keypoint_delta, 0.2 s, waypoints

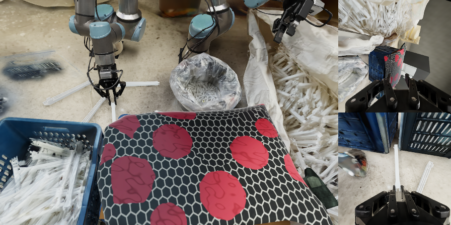R -201 792 561, 8 89 -46, -99 0 -16, 18. L 379 419 569, -38 36 -85, 17 -88 -45, 49. Camera 842, 5 84 54, 100 -6 0

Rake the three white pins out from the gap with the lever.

R518498515475500494511500503 L500500500499504502501496498
